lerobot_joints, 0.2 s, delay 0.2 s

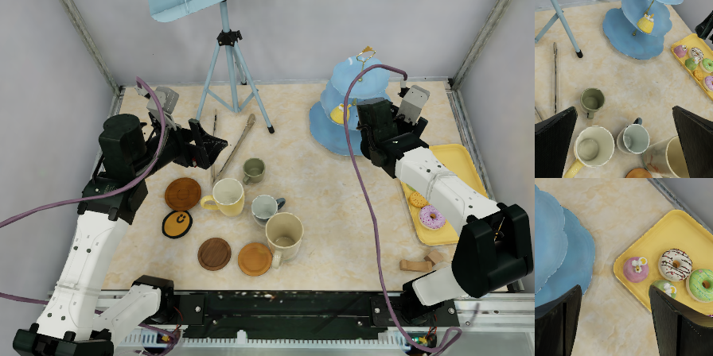R joints 22 84 65 -24 54 34, 394 -285 198, 70 -59 -41, -63 -77 4, 61. L joints -12 54 63 -25 28 -14, 290 165 325, 75 -62 -25, -52 -77 37, 89. Camera -160 12 950, 49 4 -87, 1 -100 -4
{"right_j1.pos": 21.7, "right_j2.pos": 83.6, "right_j3.pos": 65.3, "right_j4.pos": -24.1, "right_j5.pos": 54.0, "right_j6.pos": 34.2, "right_grip.pos": 68, "left_j1.pos": -11.7, "left_j2.pos": 54.3, "left_j3.pos": 63.0, "left_j4.pos": -24.8, "left_j5.pos": 27.5, "left_j6.pos": -14.4, "left_grip.pos": 99}

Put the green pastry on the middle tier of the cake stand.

{"right_j1.pos": 13.1, "right_j2.pos": 77.7, "right_j3.pos": 53.4, "right_j4.pos": -10.5, "right_j5.pos": 47.6, "right_j6.pos": 26.5, "right_grip.pos": 74, "left_j1.pos": -11.7, "left_j2.pos": 54.3, "left_j3.pos": 63.0, "left_j4.pos": -24.8, "left_j5.pos": 27.5, "left_j6.pos": -14.4, "left_grip.pos": 99}
